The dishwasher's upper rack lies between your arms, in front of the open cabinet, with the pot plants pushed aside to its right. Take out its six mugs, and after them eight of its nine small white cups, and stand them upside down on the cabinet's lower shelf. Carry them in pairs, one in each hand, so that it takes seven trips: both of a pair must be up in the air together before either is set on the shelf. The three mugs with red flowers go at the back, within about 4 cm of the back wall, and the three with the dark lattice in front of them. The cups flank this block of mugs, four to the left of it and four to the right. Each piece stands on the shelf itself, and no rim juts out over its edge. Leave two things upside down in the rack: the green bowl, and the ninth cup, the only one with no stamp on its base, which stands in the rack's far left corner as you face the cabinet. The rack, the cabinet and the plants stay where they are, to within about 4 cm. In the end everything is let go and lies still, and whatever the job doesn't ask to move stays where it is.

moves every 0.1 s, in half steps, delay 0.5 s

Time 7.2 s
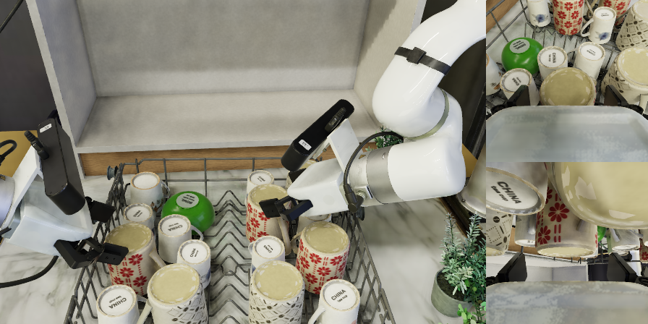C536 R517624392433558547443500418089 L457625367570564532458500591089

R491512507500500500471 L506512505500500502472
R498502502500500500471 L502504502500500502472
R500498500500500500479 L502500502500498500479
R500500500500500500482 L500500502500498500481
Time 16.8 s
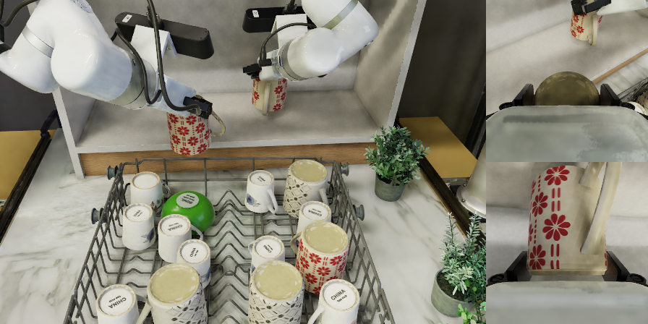C536 R519605482478550584403500474080 L479600435534560573410499543079

L494506524
L500500504
hold
hold
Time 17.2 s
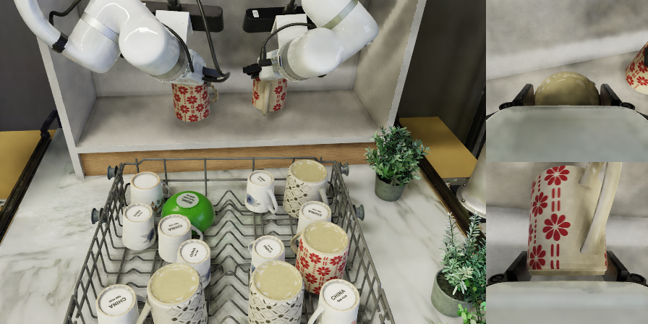C536 R519605482478550584403500474080 L474603468511558581401500514079

hold
hold
R500508500498500500506 L500510502500500502506
R500518498 L500518502
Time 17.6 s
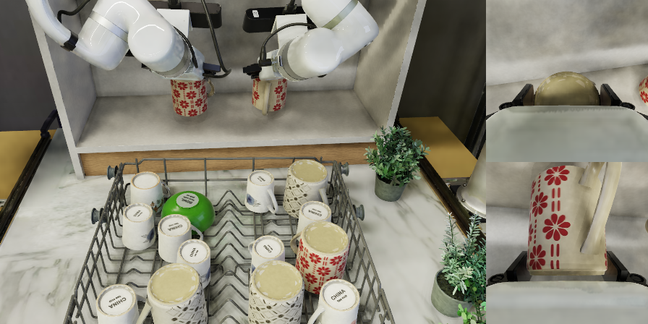C536 R519605482478550584403500474080 L472604474507557582400500509079

R500522500 L498522500
R500522500 L498522500
R500512500500500498514 L498514500500500500514
R500502500500500498509 L498506500500500500509
R500500500500500500507 L500502500500500500507
hold
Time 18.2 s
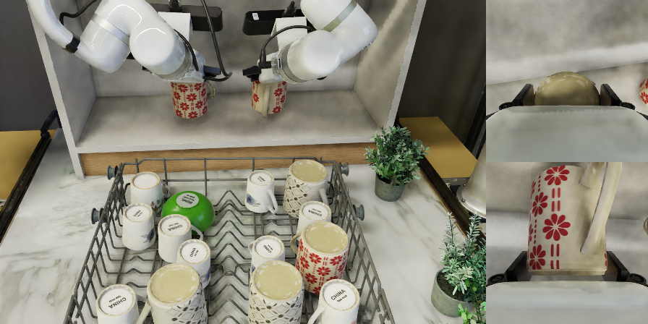C536 R519607482477550583403499474080 L473606474507557582400499509080

hold
hold
hold
R503498488 L497500488
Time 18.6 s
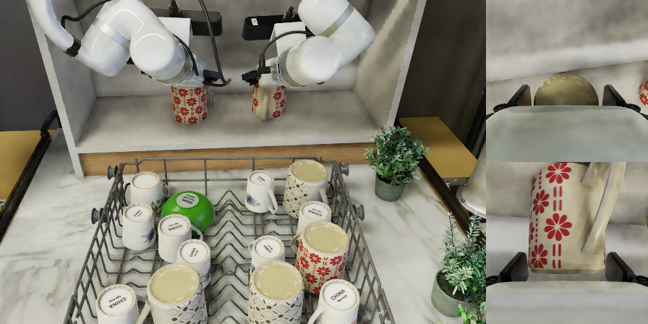C536 R519609482478550583403500474087 L473608474507557582400500509087

R506496476 L496500478
R507494472 L499498472
R503498484 L499500484
R503498484502498502500 L500500482
R508496477 L496498476
R509496471 L497498472500502500500
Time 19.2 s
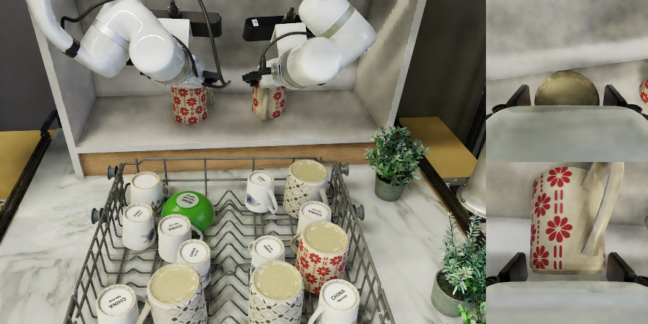C536 R519609480478550583403500474088 L472608472507557582400500509088

R504496482 L497498484
R503496484502498500475 L498500482500502500475
R506496478502498500475 L498498476500502500475
R507496470500498500481 L497500472500502502481
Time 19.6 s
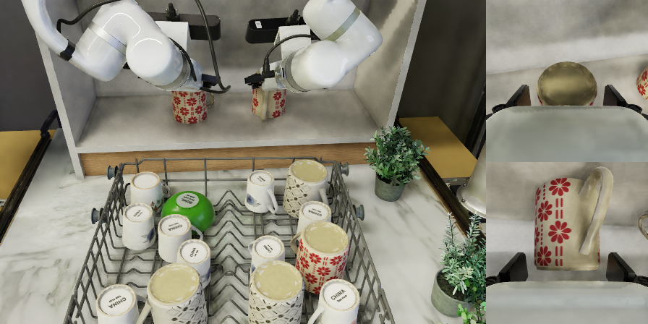C536 R521609476477550584404500474088 L472608467507557582400499509088

R506496482500500500495 L497500484500500500495
R500498504500500500482 L499500506500500500482
R498500518502500500482 L498498522500500500482
R498500524502500500487 L499498528500500500487
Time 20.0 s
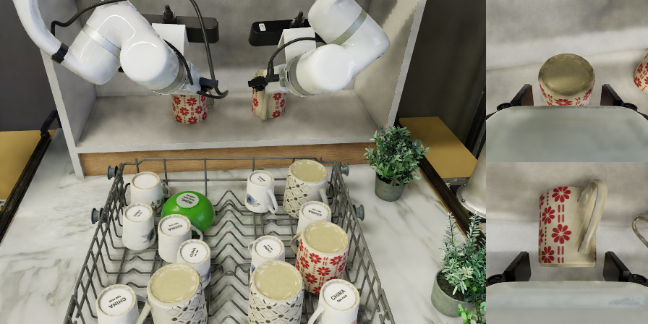C536 R522608472476549584404500473075 L471608464508557582401500510075

R498500524 L499500528
R498500524 L497502528
R498500522502498500500 L497502528
R498500522 L497500528500502500500
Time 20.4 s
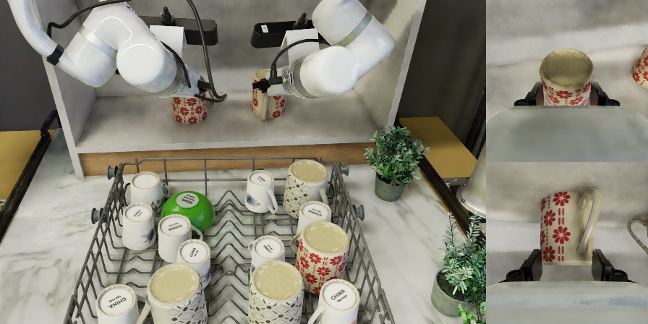C536 R522608470476549584404500472054 L471608462508557581401499511054

R500502524 L497500530
R498502524 L497500530
R498502522 L497500528
R508482483490500497540 L495480486490500501540
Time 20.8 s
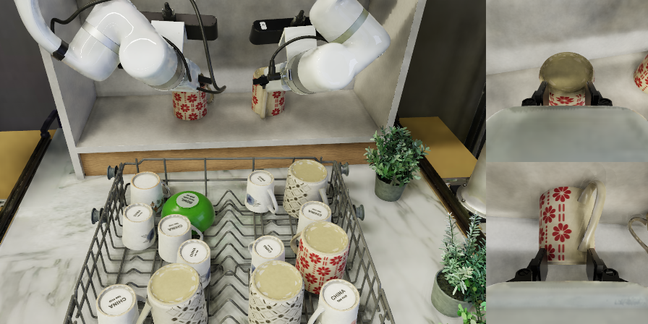C536 R521607475475548584404500471046 L471608469509557581401499511046

R519464446478500494540 L493462445480500502540
R511438421476500498533 L503434424488502499533
R506432412476500496514 L508426418498500498514
R502430408486498501500 L512430411
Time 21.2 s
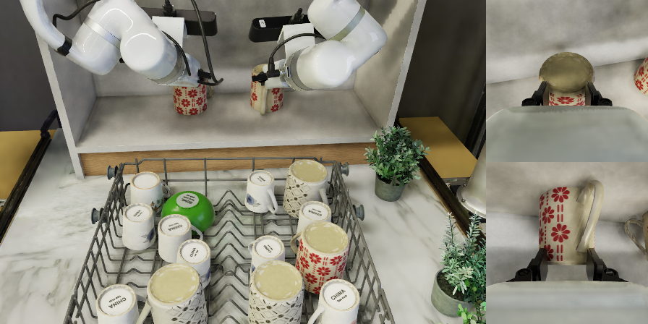C536 R521608479475548584404500471046 L470608474509557581401499512046

R502430408 L512434409
R501460444 L509460447
R495484484 L505486484
hold
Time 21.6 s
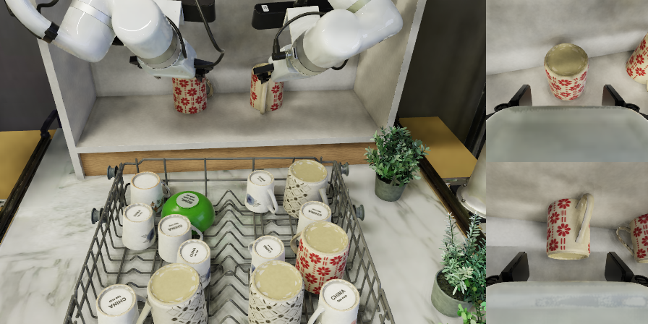C536 R525601467479561576404502472087 L469599463508565576401499512087

hold
hold
L509504487500506500500
L533516449500520500500
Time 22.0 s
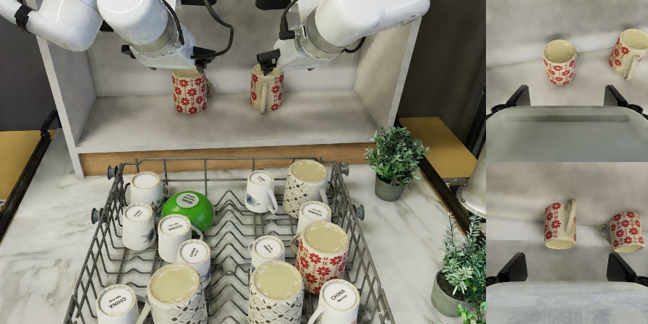C536 R525590453477564573404499471088 L471589449509564576401500512089

L558530395502538500500
L571546342502556502500
L565560297500568502500
L542570265498574502500
L509578248495576506500
L475578251495576508500
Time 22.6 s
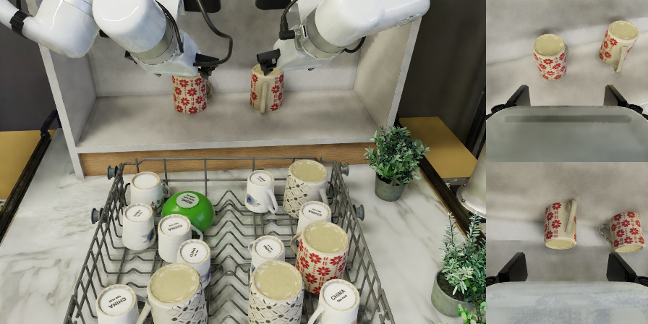C536 R525590453477564573404499471088 L476591441518564575403500523089

L445572272497572510500
L429564311497562510500
L432550361497546508500
L453532421499526506500
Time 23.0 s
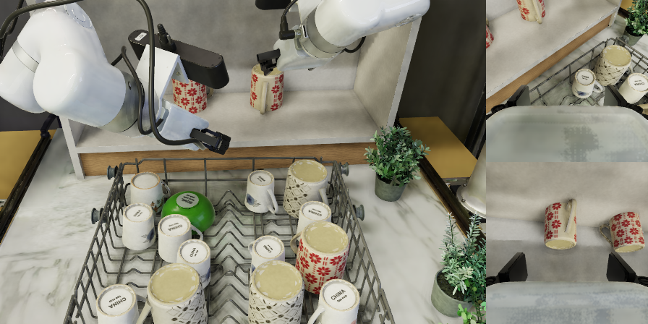C536 R525590453477564573404499471088 L488603396552565556426500568089

L480512472500510502500
L496502496
hold
hold
